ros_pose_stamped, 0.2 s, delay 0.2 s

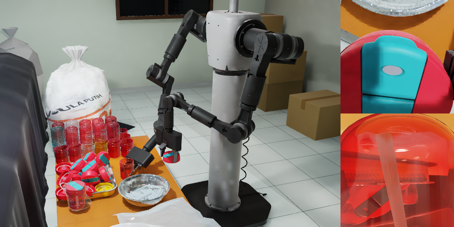R 573 -2 41, 78 38 -50, -43 90 0, 71. L 397 145 165, 0 0 -100, 41 -91 0, 79. Camera 954 1676 987, -33 -88 -34, -94 35 0
right_pose: {position: {x: 0.5731, y: -0.0022, z: 0.0406}, orientation: {x: -0.193, y: 0.845, z: 0.112, w: 0.486}}
right_gripper: {position: 0.0714}
left_pose: {position: {x: 0.3974, y: 0.1447, z: 0.1654}, orientation: {x: 0.978, y: 0.208, z: -0.001, w: 0.001}}
left_gripper: {position: 0.0790}

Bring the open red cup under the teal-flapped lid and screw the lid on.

right_pose: {position: {x: 0.5669, y: -0.0001, z: 0.0482}, orientation: {x: -0.192, y: 0.845, z: 0.113, w: 0.486}}
right_gripper: {position: 0.0544}
left_pose: {position: {x: 0.3974, y: 0.1446, z: 0.1655}, orientation: {x: 0.978, y: 0.207, z: -0.001, w: 0.001}}
left_gripper: {position: 0.0639}
